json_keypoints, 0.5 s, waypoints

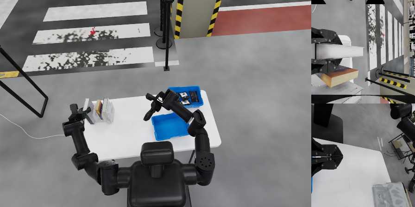R 488 64 225, -38 62 -69, 91 13 -39, 0. L 648 572 190, 80 -4 -60, -4 -100 0, 35. Camera -168 0 1443, 55 -2 -84, -6 -100 -2
{"right": {"points": [533.4, -10.1, 307.1, 478.4, 62.6, 228.4, 496.7, 65.2, 220.7]}, "left": {"points": [552.3, 576.0, 261.2, 647.3, 544.2, 189.6, 649.7, 599.0, 189.6]}}

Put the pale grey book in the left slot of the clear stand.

{"left": {"points": [553.7, 575.8, 259.2, 649.6, 561.1, 187.8, 650.5, 581.1, 187.8]}}
